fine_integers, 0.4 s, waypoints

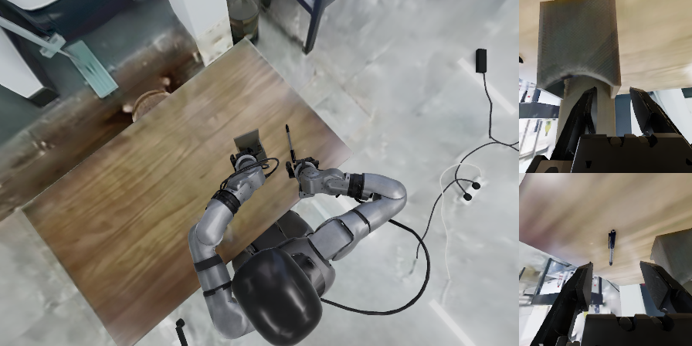R 195 -252 83, 44 -24 -87, 48 87 0, 59. L 332 -124 98, 58 -16 -80, 26 96 0, 41. Camera 140 -46 965, 12 -10 -99, -63 -77 0
19541,-25164,8344,6580,25462,-1743,5865,33217,-12408,9802,3327,24767,-1062,4141

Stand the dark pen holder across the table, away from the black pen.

19538,-25152,8341,6564,25480,-1728,6009,33871,-12572,9042,3370,24763,-1100,0
